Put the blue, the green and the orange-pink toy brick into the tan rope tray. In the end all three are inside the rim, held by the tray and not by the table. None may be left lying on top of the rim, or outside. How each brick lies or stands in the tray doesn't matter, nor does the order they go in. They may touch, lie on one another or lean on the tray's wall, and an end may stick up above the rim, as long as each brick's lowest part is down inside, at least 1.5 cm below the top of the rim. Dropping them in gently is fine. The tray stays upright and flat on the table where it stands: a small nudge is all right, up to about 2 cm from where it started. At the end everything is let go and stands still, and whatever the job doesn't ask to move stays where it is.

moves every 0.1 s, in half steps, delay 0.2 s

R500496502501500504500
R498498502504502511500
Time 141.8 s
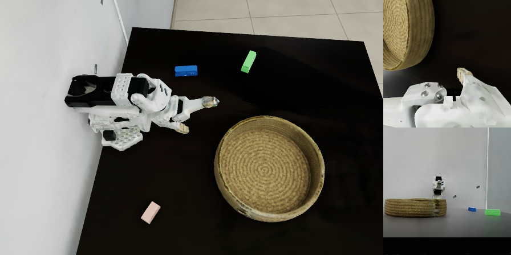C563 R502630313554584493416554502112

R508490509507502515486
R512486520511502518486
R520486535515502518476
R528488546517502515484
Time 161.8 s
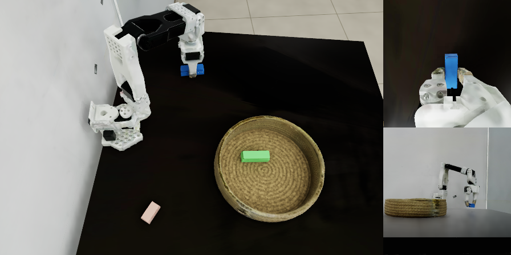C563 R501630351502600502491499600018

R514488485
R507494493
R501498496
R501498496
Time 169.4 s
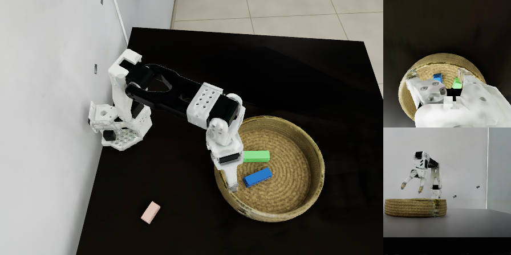C563 R513617288505600497474504597059

R430512508508512511517
R431512510510512510512
R431514510510512510510
R433516510512512508500
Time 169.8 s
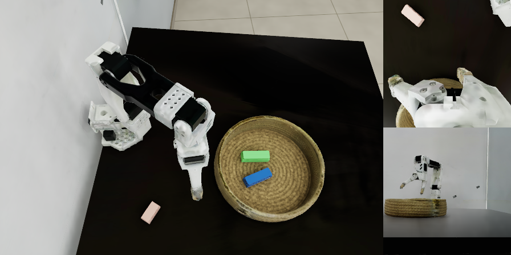C563 R497619290496600503487496599082

R433520510514514508500
R433520510515514505500
R435522511514514502500
R437524511516516499500
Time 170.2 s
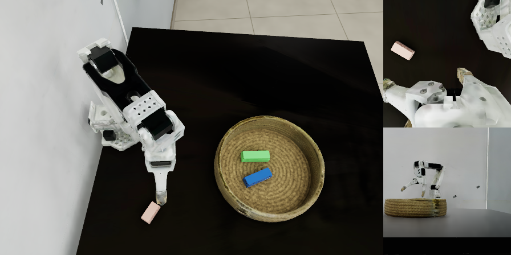C563 R483623292491599512496488599089

R441526512515516495500
R449524509513516492500
R467514508509512494500
R475514506507510495500
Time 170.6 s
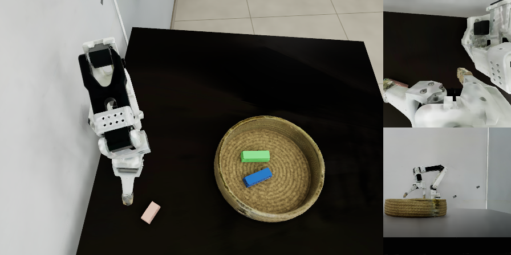C563 R470628294495597524507477597089

R474520504507508493500
R479516506507508493500
R489516506506504497500
R496518503
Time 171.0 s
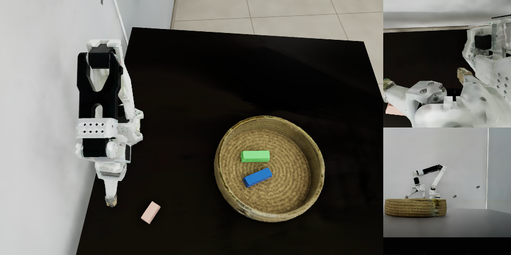C563 R464631294501596528513472595089

R498516502
R499514504
R499514504
R499512504
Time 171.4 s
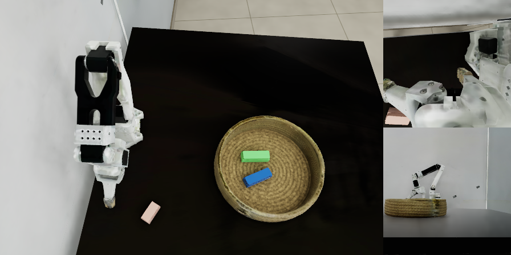C563 R464634294502596529514471595089

R499510504
R499512504
R498508502
hold
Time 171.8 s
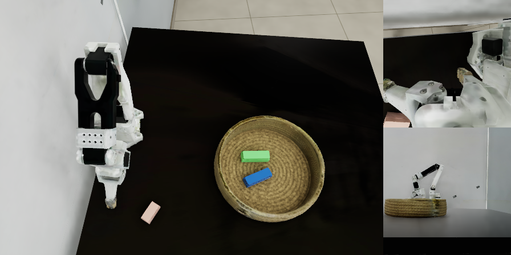C563 R464637295502596529514471595089

hold
hold
R497498494488500500488
R498496486476500502488
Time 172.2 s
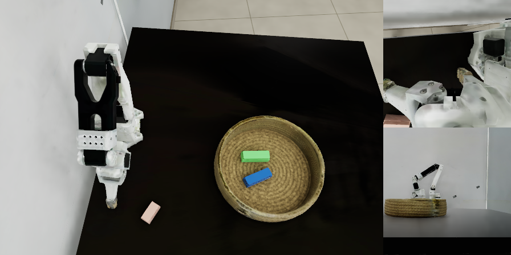C563 R464637295502596529514471595089

R497494482472500503480
R497494484474500503486
R499496492484500501491
R499498492486500500486
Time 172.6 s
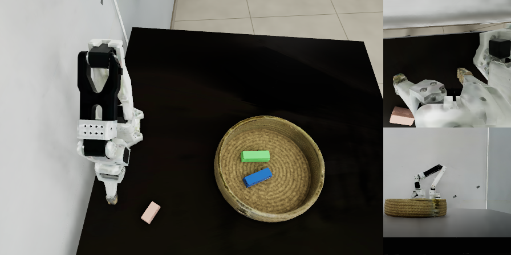C563 R463637292501599515514485598071

R498496486480500501487
R498496490484500501491
R499500492494500501486
R498500488498500500488
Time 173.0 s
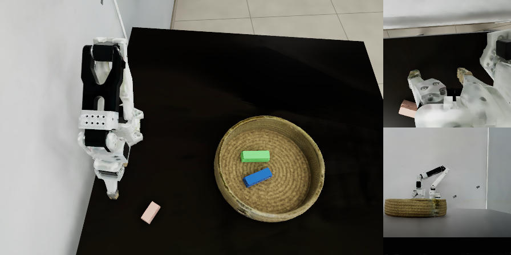C563 R463636290500600502515498599055

R498500490500500500492
R499498494
hold
hold
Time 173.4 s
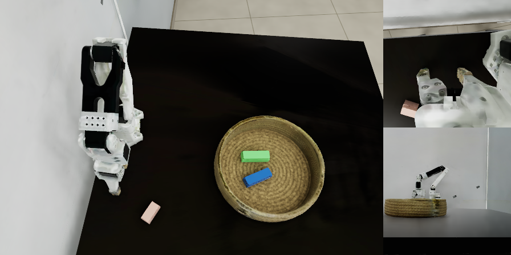C563 R463636289500600502515498599042

hold
hold
hold
hold
R500500498500500500495
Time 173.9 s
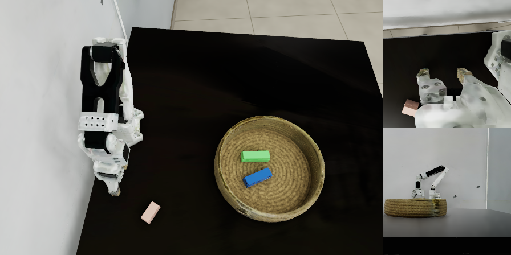C563 R463636289500600501515499599042

R499500496500500500495
R499500494500500500493
R499498492500500500493
R499500496500500500493
R500500498498500500493
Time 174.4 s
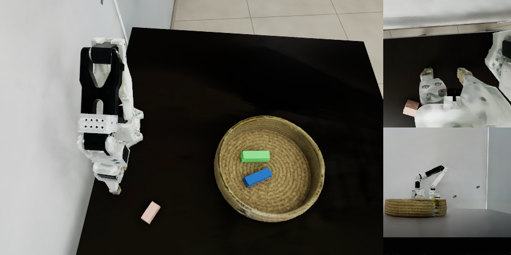C563 R463636288500600502515498599035

R500500498498500500493
R500500500500500500493
R498500500500500500493
R500500498498500500493
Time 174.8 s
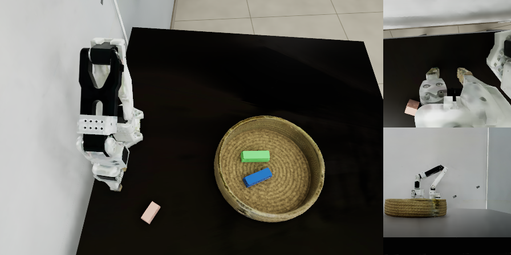C563 R463636288500600502515498599026

R500500500500500500493
R500500500500500500493
R500500500500500500493
R500500500500500500494
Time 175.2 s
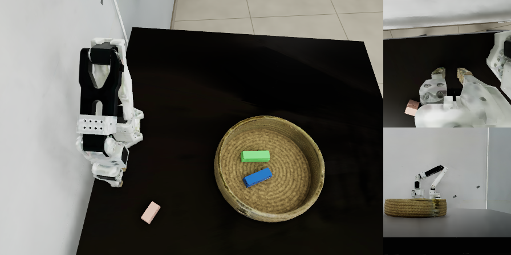C563 R462636288500600502515498599017

R500500500500500500495
hold
hold
hold
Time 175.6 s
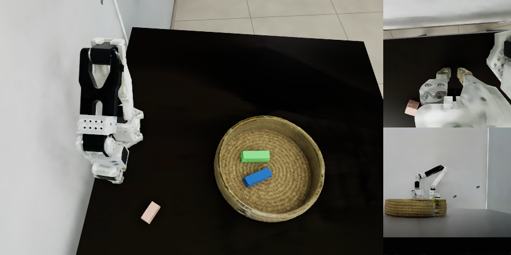C563 R462636288500600502515498599009

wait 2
R505488503504496499500
R508476509510494498500
R515472518518488499539
R522472523522484500539
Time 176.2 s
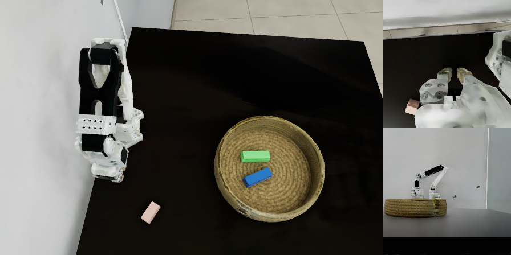C563 R462635288500600504515496599007

R525484526523482502540
R525494528523482504540
R521508525521486506540
R515516518517488505527
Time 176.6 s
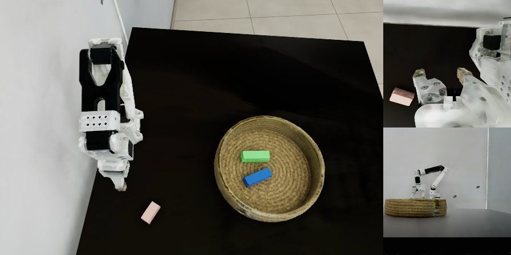C563 R467630293499598519503481598055

R508512513511492504512
R505512503
R502518502
R501516504
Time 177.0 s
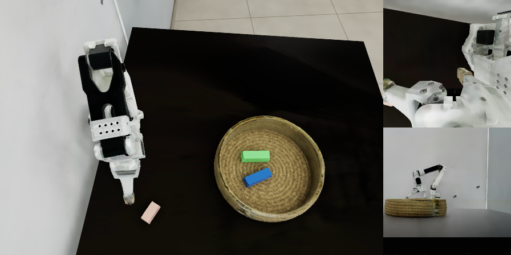C563 R469631296495596529496471596089

R501514504
R501514504
R501512504
R500512502
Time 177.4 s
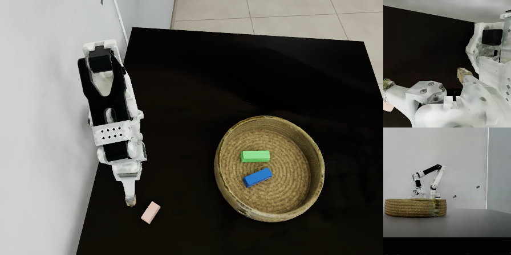C563 R469635295495596528496471596089

R500512502
R501506504
R501502504
hold
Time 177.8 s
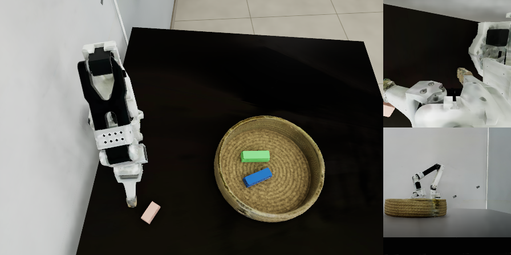C563 R469637295495596529496471596089

hold
R503500493487502498488
R504498487477502496488
R503494485473502495480
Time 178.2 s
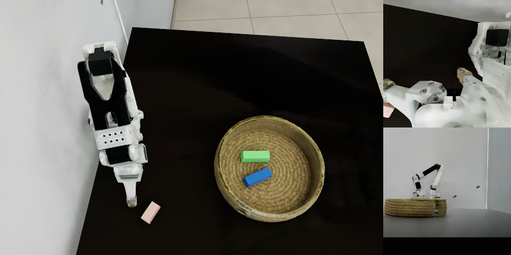C563 R469637295495596529496471596089

R501496484473502495486
R501498492483502497491
R501498492486502498486
R502496487479502496487
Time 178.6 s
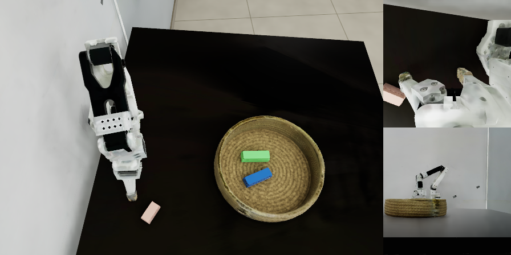C563 R470636293498599512497488599068

R501498492485502497491
R500500490496502499486
R500500488500502500488
R499500492500504500492
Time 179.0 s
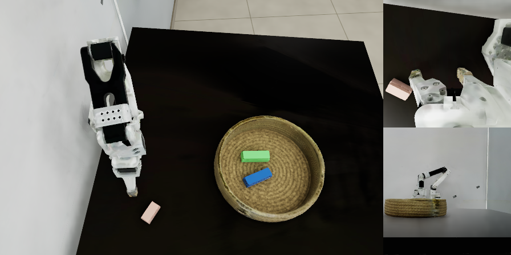C563 R470636291500600501496499600054

R499498494
hold
hold
hold
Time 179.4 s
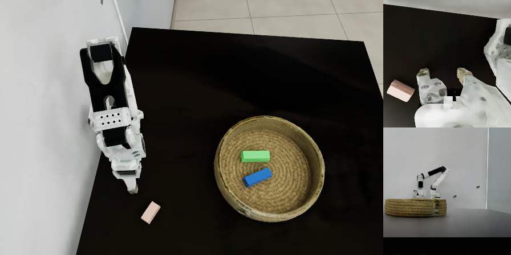C563 R470636290500600502497498600042

R501500496500502500495
R501500494500502500495
R499500492500500500493
R499500492500500500493
R499498496500500500493
R502498498498500500493
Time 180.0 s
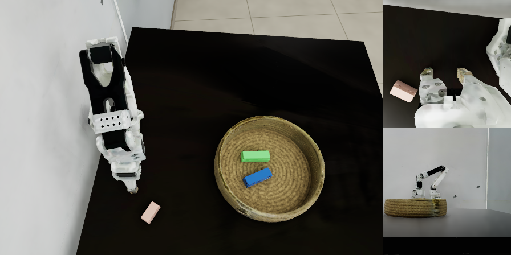C563 R470636289500600502498498600037

R500500500500500500493
R500500500500500500493
R500500500500500500493
R500500500500500500493
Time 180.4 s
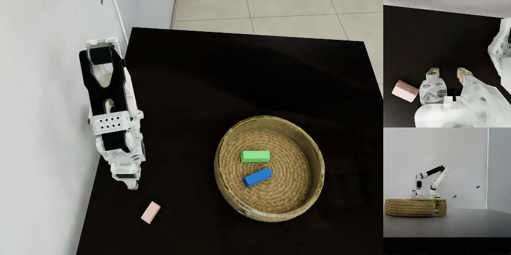C563 R470636288500600502499498600026

R500500500500500500493
R500500502500500500493
R500500500500500500493
R500500502500500500494
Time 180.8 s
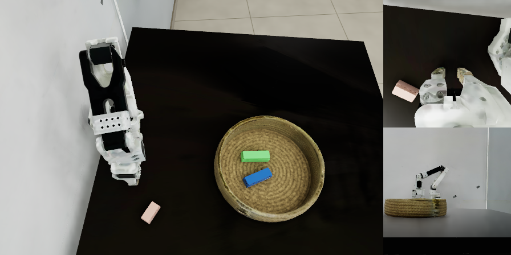C563 R470636288500600502499498600017

R500500500500500500495
hold
hold
hold
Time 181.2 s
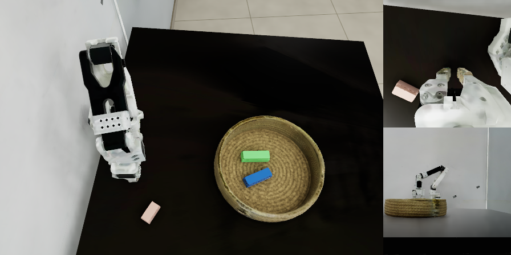C563 R470636288500600502499498600010

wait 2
R492486503506506501500
R485472509513512502500
R474472515518520501539
R467474518520526500539
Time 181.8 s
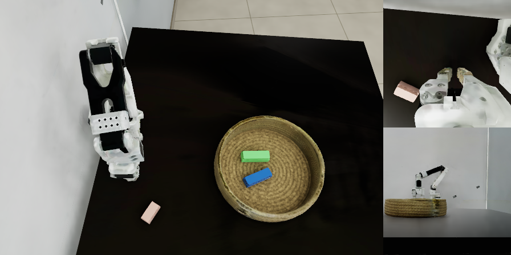C563 R469634289499600505502495600008

R466486524524528498540
R469496530526526496540
R483498519513514496539
R488508514510510496527
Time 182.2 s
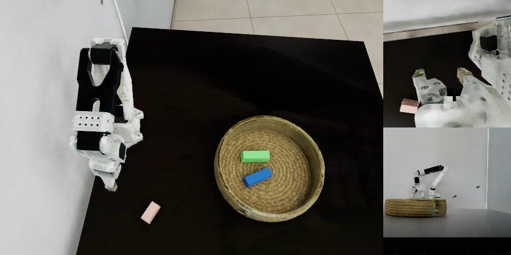C563 R462630293502598519522481596055

R487516517513514496512
R493512516513510496500
R499512506
R500516502
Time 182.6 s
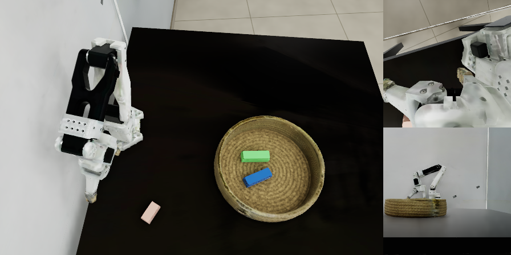C563 R459631295507596527532472591089

R501516504
R501514504
R501514504
R500512502
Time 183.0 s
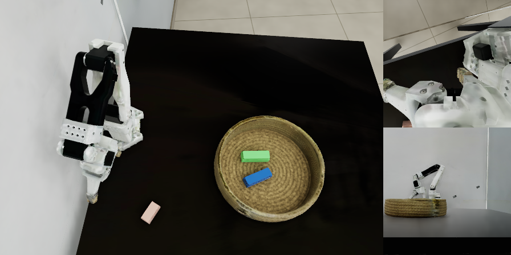C563 R459634296508596528532471590089

R500512502
R501512504
R501506504
hold
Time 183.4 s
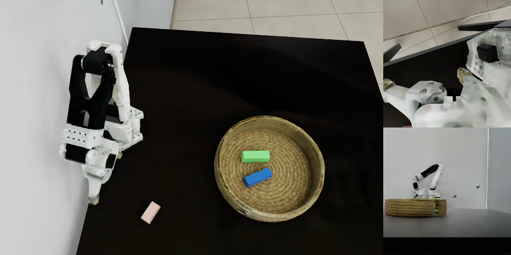C563 R459637296508596528532471590089

hold
hold
R499500496488498502488
R496496487477500506488
